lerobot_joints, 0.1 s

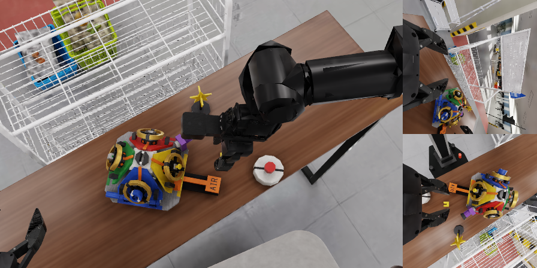R joints -79 -50 89 -115 -92 70 -14, 401 -141 143, 17 20 -96, 87 -50 5, 46. L joints 31 63 18 -124 57 26 -10, 483 290 239, 77 -47 -43, -52 -85 0, 76. Camera 152 51 1089, 31 -18 -93, -51 -86 0
{"right_j1.pos": -79.1, "right_j2.pos": -49.8, "right_j3.pos": 89.3, "right_j4.pos": -114.7, "right_j5.pos": -92.3, "right_j6.pos": 69.6, "right_j7.pos": -14.2, "right_grip.pos": 47, "left_j1.pos": 30.9, "left_j2.pos": 63.1, "left_j3.pos": 17.9, "left_j4.pos": -124.0, "left_j5.pos": 57.1, "left_j6.pos": 25.8, "left_j7.pos": -10.5, "left_grip.pos": 78}

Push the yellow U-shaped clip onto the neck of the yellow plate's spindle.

{"right_j1.pos": -81.1, "right_j2.pos": -42.5, "right_j3.pos": 91.6, "right_j4.pos": -105.6, "right_j5.pos": -93.6, "right_j6.pos": 76.2, "right_j7.pos": -12.6, "right_grip.pos": 47, "left_j1.pos": 30.9, "left_j2.pos": 63.1, "left_j3.pos": 17.9, "left_j4.pos": -124.0, "left_j5.pos": 57.1, "left_j6.pos": 25.8, "left_j7.pos": -10.5, "left_grip.pos": 78}
